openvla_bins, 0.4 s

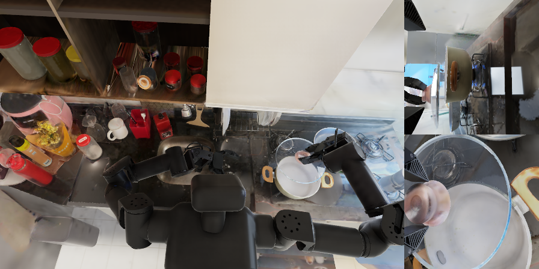R 496 103 1135, -30 25 92, -67 63 -39, 65. L 190 169 1122, 93 28 25, 12 -86 50, 103. Camera 1271, 2 -49 -87

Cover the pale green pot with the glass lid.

117 166 111 128 128 128 59 128 128 128 128 128 128 255
